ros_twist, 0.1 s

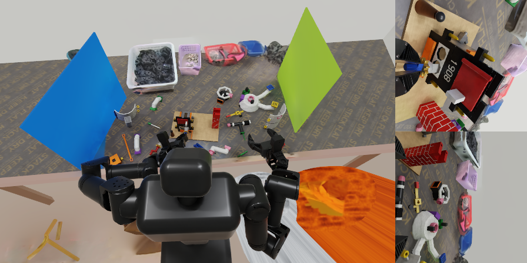R 368 -336 217, 93 25 -26, 26 -97 1, 94. L 435 36 62, 81 -37 -45, -12 -86 50, 10. Camera -167 -34 1178, 49 0 -87, -3 -100 -1

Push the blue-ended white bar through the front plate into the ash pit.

right_twist: {linear: {x: 0.000, y: 0.000, z: 0.000}, angular: {x: 0.00, y: 0.00, z: 0.00}}
right_gripper: {position: 0.094}
left_twist: {linear: {x: 0.023, y: -0.002, z: 0.000}, angular: {x: 0.00, y: 0.00, z: 0.00}}
left_gripper: {position: 0.000}
